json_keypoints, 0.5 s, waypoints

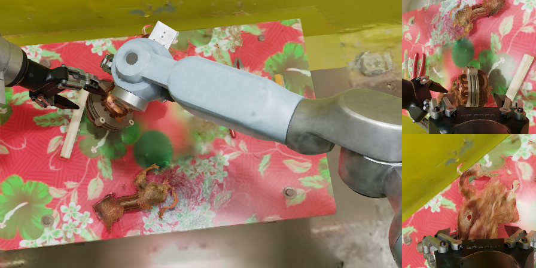R 589 102 47, 36 13 -92, -53 -79 -31, 98. L 538 187 96, -8 -55 -83, -4 83 -55, 72. Camera 121 34 1080, 31 -5 -95, -15 -99 0
{"right": {"points": [545.1, 86.4, 157.9, 619.6, 148.3, 65.7, 557.6, 54.9, 28.5]}, "left": {"points": [547.7, 253.4, 195.7, 536.4, 225.8, 70.7, 539.7, 148.8, 121.4]}}

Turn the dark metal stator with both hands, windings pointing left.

{"right": {"points": [545.2, 88.6, 136.6, 619.3, 150.3, 43.9, 557.5, 56.9, 7.3]}, "left": {"points": [546.9, 242.5, 180.7, 535.7, 215.0, 55.5, 538.9, 137.8, 106.4]}}
